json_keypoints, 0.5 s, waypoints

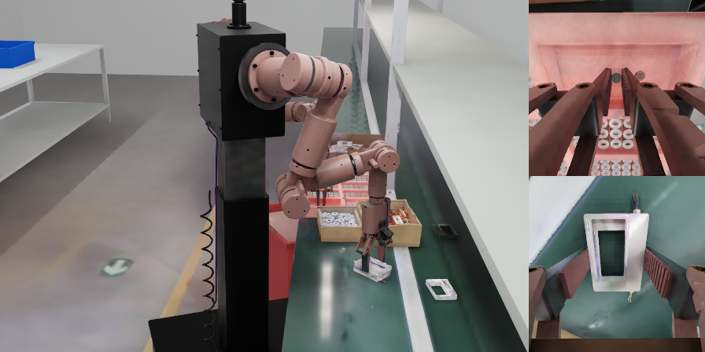R 288 -324 27, 1 -1 -100, -92 -40 0, 57. L 313 122 32, 0 -1 -100, -94 33 0, 11. Base. Camera -452 -1706 849, 28 90 -34, 96 -29 0
{"right": {"points": [287.2, -322.5, 147.0, 323.5, -308.1, 27.2, 252.9, -339.2, 26.9]}, "left": {"points": [312.9, 122.3, 151.7, 298.0, 126.7, 31.7, 327.3, 116.5, 31.7]}, "base": [0.0, 0.0, 0.000]}

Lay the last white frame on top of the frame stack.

{"right": {"points": [286.6, -322.8, 146.6, 332.9, -304.1, 26.8, 242.4, -343.9, 26.5]}, "left": {"points": [313.1, 122.3, 151.0, 291.8, 128.9, 31.1, 333.6, 114.3, 31.0]}}
